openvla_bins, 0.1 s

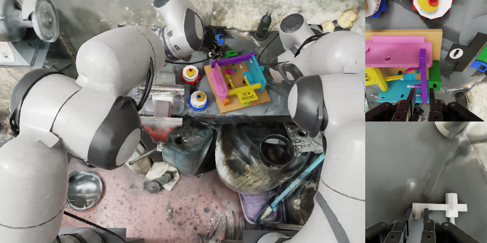R 503 -247 1089, 49 16 86, 81 28 -51, 21. L 139 -259 952, 54 19 82, -27 -89 38, 24. Camera 922, 1 -39 -92

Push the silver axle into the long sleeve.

124 130 127 128 129 130 0 128 128 128 128 128 128 68
